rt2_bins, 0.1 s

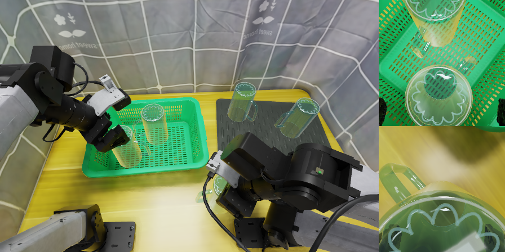R 83 -107 102, 20 29 -94, 82 -58 0, 71. L 227 178 175, 31 -36 -88, -76 -66 1, 94. Camera -67 3 592, 59 -3 -81, -3 -100 2

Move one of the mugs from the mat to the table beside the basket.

0 128 128 128 128 128 128 70 128 128 128 128 128 128 0
